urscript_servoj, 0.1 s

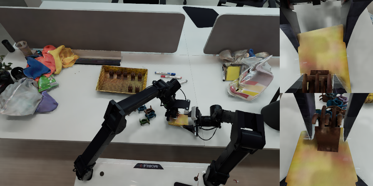R joints -10 102 45 -32 -70 -90, 286 -181 48, 15 92 -35, 99 -17 -3, 60. L joints -49 137 129 -64 25 54, 301 -145 81, -18 -50 -85, -96 28 3, 25. Camera -113 45 896, 56 2 -83, 5 -100 1
servoj([-0.1678, 1.7870, 0.7927, -0.5632, -1.2254, -1.5693]) # right
rq_move(80) # right
servoj([-0.8508, 2.3892, 2.2500, -1.1139, 0.4387, 0.9403]) # left
rq_move(181) # left

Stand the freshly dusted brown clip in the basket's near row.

servoj([-0.1693, 1.7868, 0.7944, -0.5648, -1.2469, -1.5684]) # right
rq_move(194) # right
servoj([-0.8678, 2.3044, 2.0973, -1.0523, 0.4114, 0.9316]) # left
rq_move(203) # left
